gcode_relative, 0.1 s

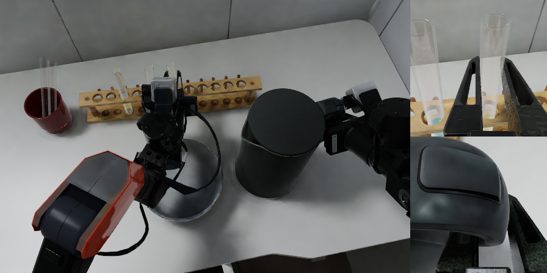R 390 -257 148, 82 18 -55, 21 -98 0, 20. L 533 34 145, 98 -17 -1, -17 -98 3, 17. Camera 88 33 756, 43 -7 -90, -15 -99 0

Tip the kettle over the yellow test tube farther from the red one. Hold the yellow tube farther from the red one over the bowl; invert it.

T1 G91 G1 X0.0 Y0.0 Z0.0 A0.0 B0.0 C0.0 S0.0
T2 G91 G1 X0.0 Y0.1 Z8.2 A0.0 B0.0 C0.0 S6.8
